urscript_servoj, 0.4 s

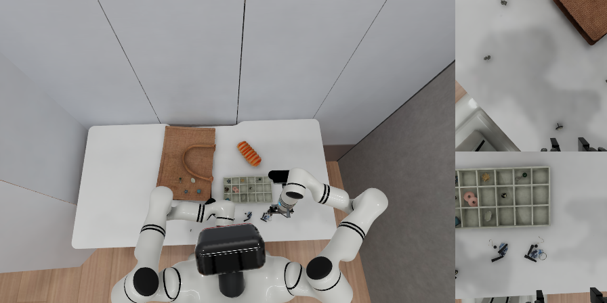R joints 49 73 -124 -114 81 98 73, 213 -203 181, -11 0 -99, 0 -100 0, 59. L joints -69 -114 152 90 -58 -80 -147, 180 12 62, 0 0 -100, 75 -66 0, 27. Camera 68 11 1303, 35 -1 -94, -4 -100 0
servoj([0.8480, 1.2794, -2.1716, -1.9858, 1.4185, 1.7036, 1.2663]) # right
rq_move(0) # right
servoj([-1.2044, -1.9819, 2.6472, 1.5679, -1.0046, -1.3979, -2.5587]) # left
rq_move(138) # left

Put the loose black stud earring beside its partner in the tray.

servoj([-1.1689, -1.9969, 2.6821, 1.5106, -0.9807, -1.3488, -2.5230]) # left
rq_move(141) # left
